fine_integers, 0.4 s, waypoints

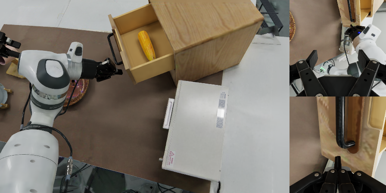R 566 -285 268, 36 -61 -71, 35 -61 71, 0. L 527 47 427, 6 -76 -64, 6 -64 77, 84. Camera 250 -583 925, 32 24 -92, 21 -96 -18
56572,-28536,26830,22883,6155,2625,0,52696,4654,42703,22666,985,422,8369

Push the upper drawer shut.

56429,-28681,26828,22871,6137,2513,33,52686,4649,42685,22667,981,419,8411
